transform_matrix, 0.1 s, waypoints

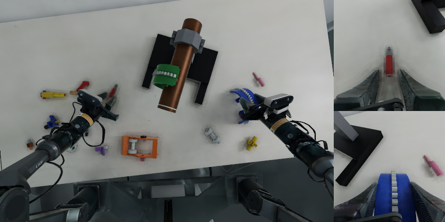R 339 -319 67, 68 30 -67, 19 -95 -24, 56. L 377 221 14, 60 -35 -71, -50 -87 1, 38. Camera 296 -17 696, 2 1 -100, -5 -100 -1
right matrix: 0.713 0.187 0.676 0.339 -0.038 -0.952 0.304 -0.319 0.700 -0.242 -0.672 0.067; gripper: 0.056
left matrix: 0.622 -0.498 0.604 0.377 -0.350 -0.867 -0.354 0.221 0.700 0.008 -0.714 0.014; gripper: 0.038

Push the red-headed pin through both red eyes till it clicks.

right matrix: 0.713 0.188 0.675 0.338 -0.035 -0.952 0.303 -0.319 0.700 -0.240 -0.673 0.067; gripper: 0.014
left matrix: 0.605 -0.509 0.612 0.387 -0.363 -0.861 -0.357 0.216 0.708 -0.006 -0.706 0.014
